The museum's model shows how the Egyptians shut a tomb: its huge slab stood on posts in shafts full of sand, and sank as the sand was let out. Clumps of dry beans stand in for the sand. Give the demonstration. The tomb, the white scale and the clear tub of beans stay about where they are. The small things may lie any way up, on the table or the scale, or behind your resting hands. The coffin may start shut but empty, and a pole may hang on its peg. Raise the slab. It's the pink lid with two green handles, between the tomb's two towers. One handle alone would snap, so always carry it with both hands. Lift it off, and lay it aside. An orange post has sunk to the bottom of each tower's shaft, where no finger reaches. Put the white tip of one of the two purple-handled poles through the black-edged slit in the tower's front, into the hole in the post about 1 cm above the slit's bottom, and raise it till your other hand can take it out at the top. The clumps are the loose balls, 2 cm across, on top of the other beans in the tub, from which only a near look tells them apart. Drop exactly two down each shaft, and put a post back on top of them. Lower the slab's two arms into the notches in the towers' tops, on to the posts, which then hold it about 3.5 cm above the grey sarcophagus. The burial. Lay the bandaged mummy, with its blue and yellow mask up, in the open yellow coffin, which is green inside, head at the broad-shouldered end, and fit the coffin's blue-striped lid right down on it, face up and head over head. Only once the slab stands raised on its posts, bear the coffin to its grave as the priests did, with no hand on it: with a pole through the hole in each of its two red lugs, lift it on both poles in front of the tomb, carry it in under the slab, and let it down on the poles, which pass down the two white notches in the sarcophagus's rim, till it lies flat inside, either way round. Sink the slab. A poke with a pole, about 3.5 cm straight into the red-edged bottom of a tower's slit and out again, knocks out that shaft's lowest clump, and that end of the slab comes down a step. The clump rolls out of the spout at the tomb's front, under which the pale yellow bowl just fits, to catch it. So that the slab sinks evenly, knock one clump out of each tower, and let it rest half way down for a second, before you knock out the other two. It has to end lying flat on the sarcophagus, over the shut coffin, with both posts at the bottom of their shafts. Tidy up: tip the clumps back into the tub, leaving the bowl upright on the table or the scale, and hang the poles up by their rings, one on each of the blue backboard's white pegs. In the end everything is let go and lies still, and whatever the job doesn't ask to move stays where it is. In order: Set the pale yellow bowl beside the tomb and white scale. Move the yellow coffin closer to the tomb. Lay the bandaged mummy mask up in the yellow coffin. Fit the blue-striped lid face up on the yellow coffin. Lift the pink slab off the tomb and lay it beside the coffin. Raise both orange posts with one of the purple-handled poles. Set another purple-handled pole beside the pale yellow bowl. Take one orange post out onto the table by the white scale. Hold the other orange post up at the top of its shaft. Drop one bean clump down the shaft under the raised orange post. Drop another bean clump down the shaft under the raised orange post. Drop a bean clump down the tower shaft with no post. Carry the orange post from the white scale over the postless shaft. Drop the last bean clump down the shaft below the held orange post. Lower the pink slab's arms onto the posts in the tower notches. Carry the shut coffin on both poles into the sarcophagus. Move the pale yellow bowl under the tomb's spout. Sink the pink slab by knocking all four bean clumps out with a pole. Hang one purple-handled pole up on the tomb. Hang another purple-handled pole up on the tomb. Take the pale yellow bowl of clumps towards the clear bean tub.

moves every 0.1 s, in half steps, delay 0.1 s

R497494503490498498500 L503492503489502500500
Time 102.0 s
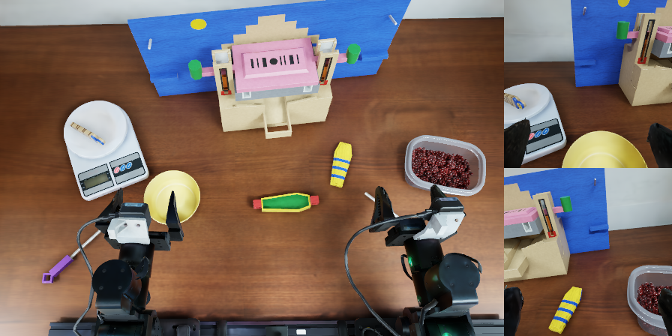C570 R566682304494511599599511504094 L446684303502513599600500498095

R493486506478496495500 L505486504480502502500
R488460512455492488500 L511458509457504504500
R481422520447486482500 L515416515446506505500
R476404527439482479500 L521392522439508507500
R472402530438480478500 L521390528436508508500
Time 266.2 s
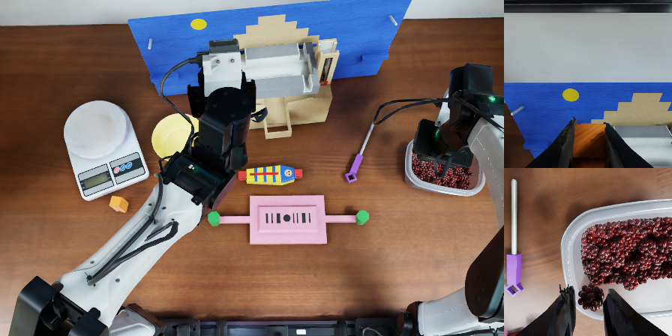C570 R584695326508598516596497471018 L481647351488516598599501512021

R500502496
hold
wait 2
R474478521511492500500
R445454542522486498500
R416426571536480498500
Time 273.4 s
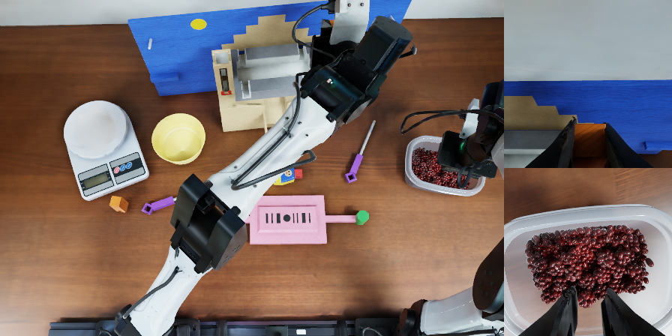C570 R597702322509598516596496471016 L530655373488537592599502512021

R495504491 L504508502
R498500495
R500500496
hold
hold
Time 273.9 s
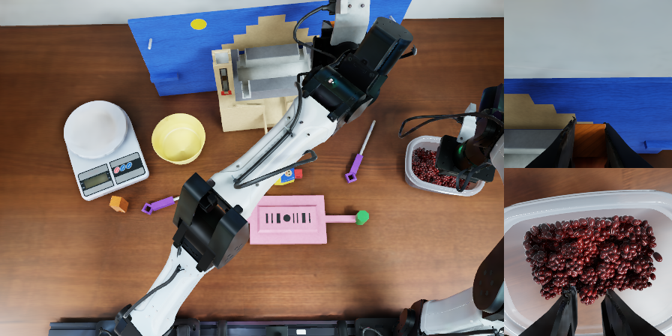C570 R597703321508599515596497472016 L530656373488537592599502512021

hold
hold
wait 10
R494506508503514497500 L503502499
R488514514508528497500 L503504497
R478528528514552493500 L503504499
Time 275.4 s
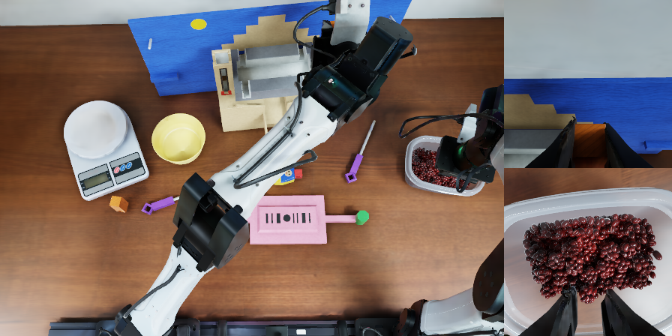C570 R596704321508598516595497469016 L530656373488537592599502512021

R469538537519570491500 L503504499
R480536526514560493500 L503504499
R497534512506544496500 L503504499
R507524505500528496500 L503504499
R505520504497516497500 L503504499
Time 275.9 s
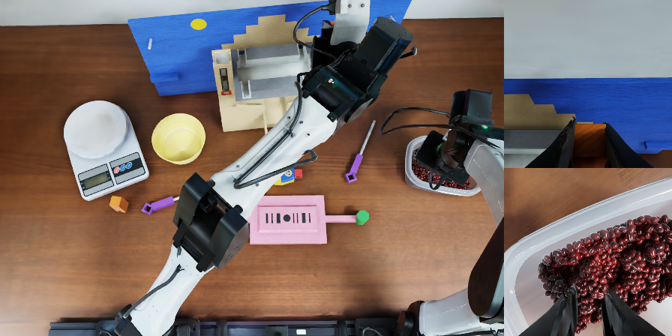C570 R592708326516596522583499444016 L530656373488537592599502512021

R503520503497510497500 L503504499
R500520504496506498500
R500520504496504498500
R500520504497504497500
R500516504
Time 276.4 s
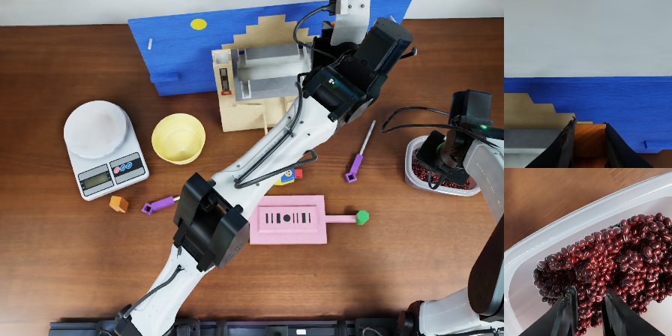C570 R592709326518596521580498441016 L530657373488537592599502512021

R499508502
R498504499
hold
hold
hold
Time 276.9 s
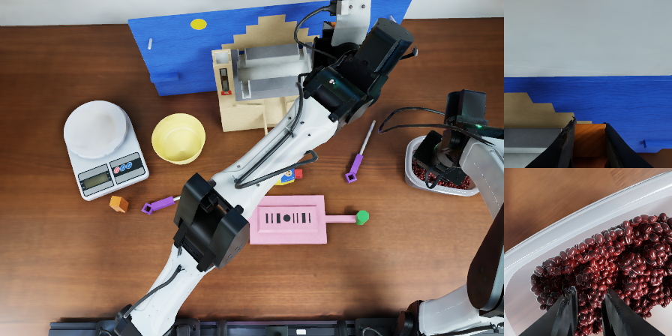C570 R592711326519596521580497440016 L530657373488537592599502512021

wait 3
R502504501 L500504500
R501506503 L500506500
R502512501 L501514498
R504518502 L500522496
R504520502497500501509 L499528493
R504520502497500501509 L495520491
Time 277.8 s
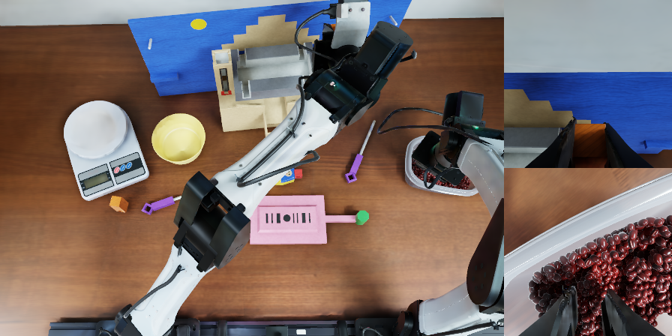C570 R593713327519596521580497440020 L531661373487537592599503512021

R504520500497500501505 L494512489
R506518500 L491510485
R505518498 L492498488
R505520498 L494492489
R503516497 L495490491
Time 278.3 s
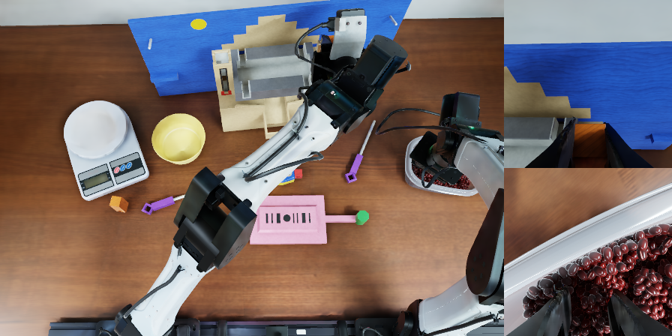C570 R593716329520596521580497440025 L531668374487537592599503513021

R502516494 L496494494501504498490
R502516494 L498496495
R502514494 L498498495
R502514494 L498498495
R502514494 L498498495
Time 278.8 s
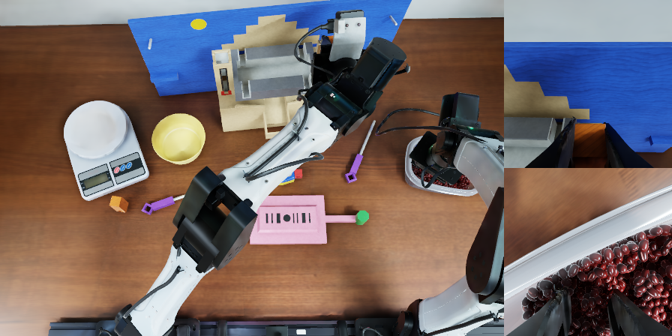C570 R593716329520596522580497440025 L531668374487536592599501514021

R502514494497498503489 L498496495
R502514494497498503489 L498496495
R503514493496498500493 L498498495
R503514493496498500494 L498496495
R501514492495498502494 L499496497
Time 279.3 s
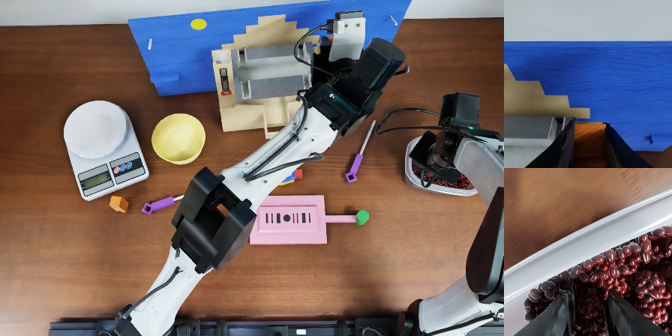C570 R593716329519596522580498440020 L531668373487536592599501513021

R504506500497498501504 L499496497
R506496511502498501500 L499496497
R503476508 L499496497
R500456506500498500500 L499496497
R496430500497498501500 L499496497
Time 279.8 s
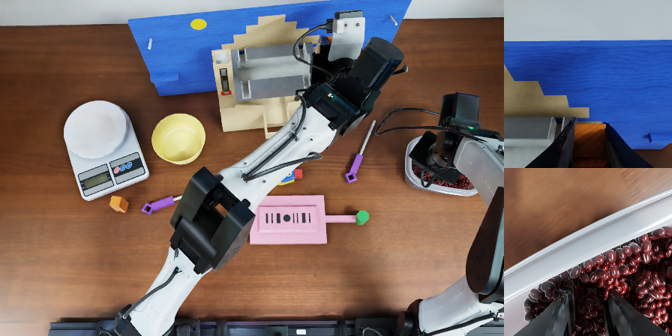C570 R593716329519596521580497440020 L531668373489537592599501512021

R492408499 L499496497
R488392504509494499500 L498496499
R482382508513490499500 L498496499
R467394517509466504500 L498496499
R457412519504444506500 L498496499
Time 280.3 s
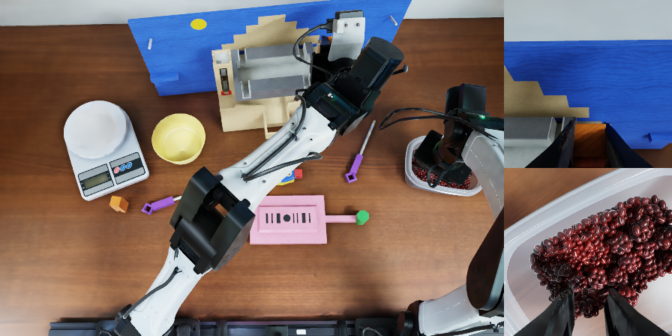C570 R590706323517598513581493442020 L531668373489537592599501511021

R455434520502440510500 L498496499
R457446519502444510500 L498496499
R472454521508462508500 L498496499
R481462520508476506500 L498496499
R486466518509486504500 L498496499
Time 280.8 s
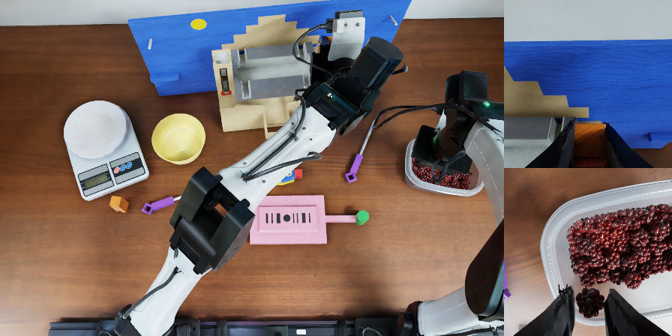C570 R585700324511599512594494466020 L531668373489537592599501511021

R489466517509490504500 L498496499
R490468518509492504500 L498496499
R490468518509492504500 L498496499
R494474515507494503500 L498496499
R495482507506496502500
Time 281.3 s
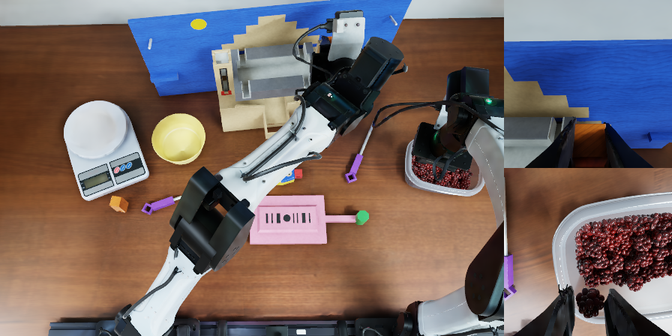C570 R584697326509599514595496470020 L531668373489537592599501511021

R497486503 L498496499
R499490502
R500490500 L498496499
R500494500 L498496499
L498496499
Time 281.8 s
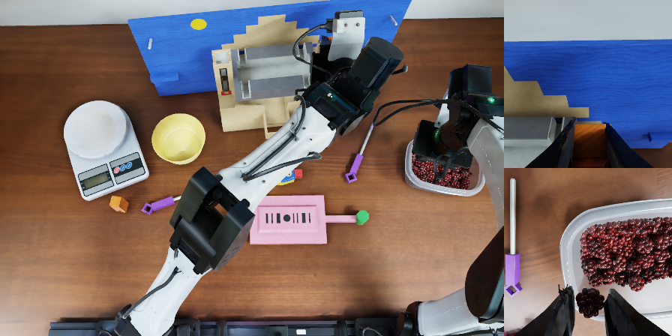C570 R584696326508598516596497471020 L531668373489537592599502511021

L498496499
hold
L498496499
L498496499500500500518
L498496499500500500518
L500496500503500499514
L503500503
